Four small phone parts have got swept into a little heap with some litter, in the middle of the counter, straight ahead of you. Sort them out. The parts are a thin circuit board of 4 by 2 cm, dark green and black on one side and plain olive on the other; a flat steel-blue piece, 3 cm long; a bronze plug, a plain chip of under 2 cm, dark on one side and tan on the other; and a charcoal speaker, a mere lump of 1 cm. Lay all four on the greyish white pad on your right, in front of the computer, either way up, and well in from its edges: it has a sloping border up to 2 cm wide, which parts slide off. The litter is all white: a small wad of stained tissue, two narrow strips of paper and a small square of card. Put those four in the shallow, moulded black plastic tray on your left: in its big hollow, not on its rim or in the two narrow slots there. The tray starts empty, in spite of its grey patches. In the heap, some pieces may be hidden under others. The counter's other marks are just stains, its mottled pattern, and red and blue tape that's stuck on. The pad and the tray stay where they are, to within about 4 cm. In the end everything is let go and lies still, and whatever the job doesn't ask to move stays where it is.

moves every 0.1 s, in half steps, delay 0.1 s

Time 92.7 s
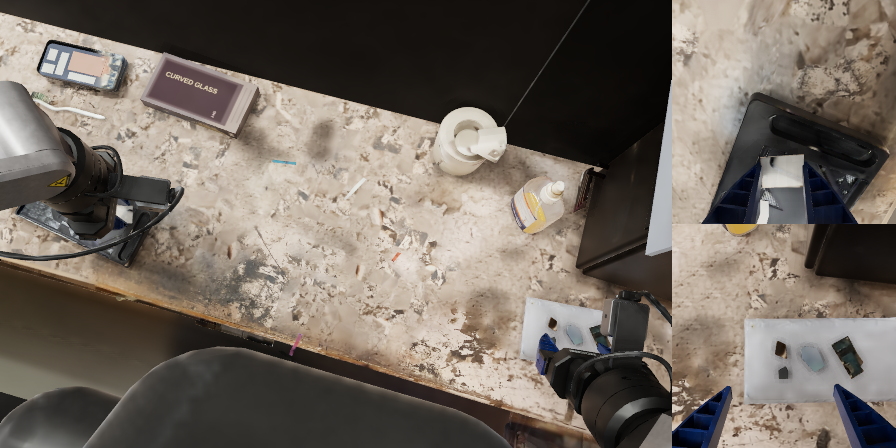C575 R580703261509589544598500482069e600611177 L416718311502600500498500400026e379606277

L475496491e491490488
L497500498
hold
hold
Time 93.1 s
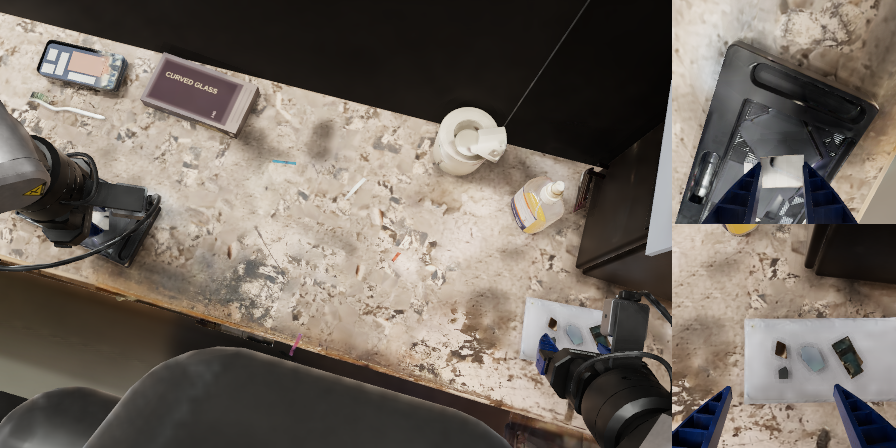C575 R580703261509589544598500482069e600611177 L410718309500600500498500400026e377604274

hold
L500508500
L500516500
L500522500
L499522497
L499514497500500500514
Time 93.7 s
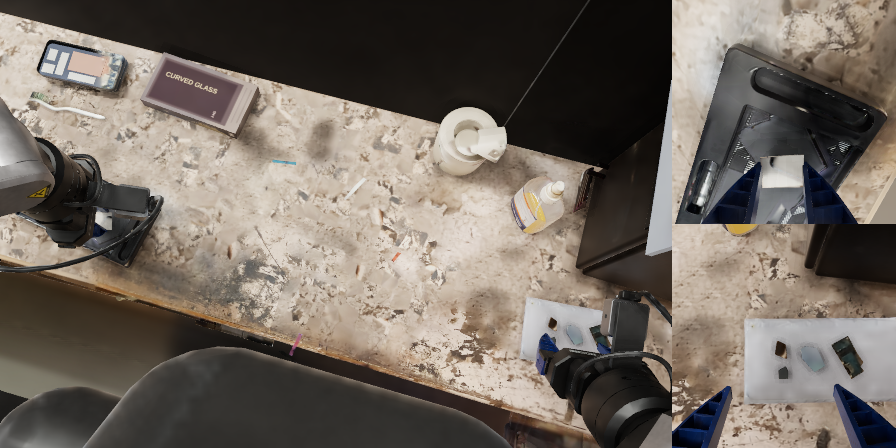C575 R580703261509589544598500482069e600611177 L410720310500600500498500400026e377605274

L499506497500500500511
L498502499500500500509
hold
hold
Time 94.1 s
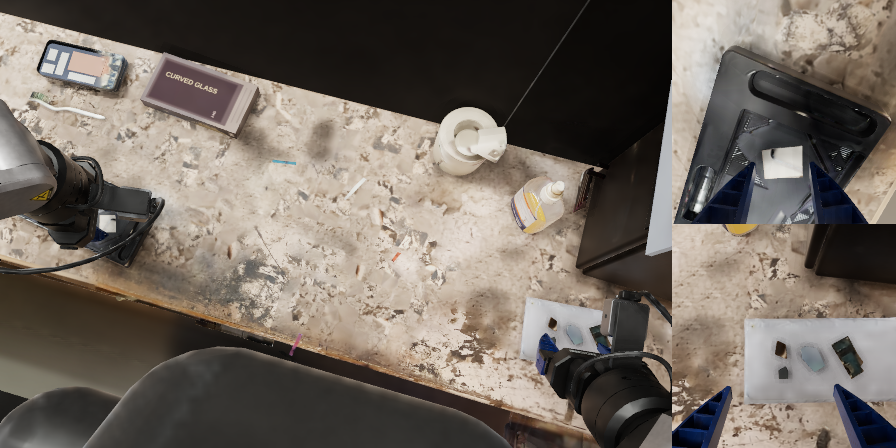C575 R580703261509589544598500482069e600611177 L410721310500600501498501400036e377606274

hold
L499490497
L501478498
L508446502500500500480
L519420506500500500480
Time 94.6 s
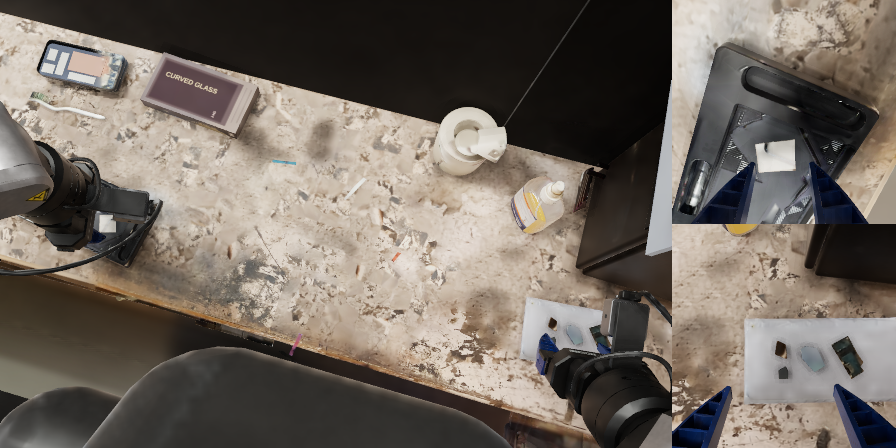C575 R580703261509589544598500482069e600611177 L410717308500600499498499400028e377603274

L538416510503500499488
L551424510
L536456509
L514484508
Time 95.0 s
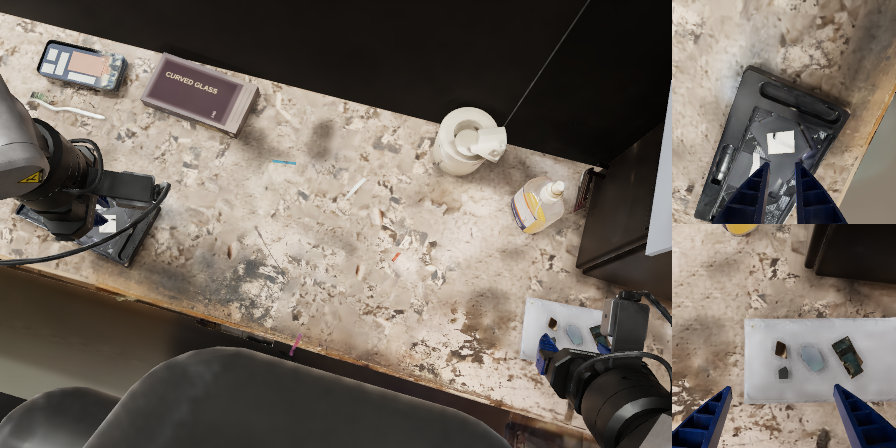C575 R580703261509589544598500482069e600611177 L417704309500600500498500400017e376597274

hold
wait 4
L504500505500498500500e503504504
L517508514499492497500e511516513
L539520529500484496500e522532526
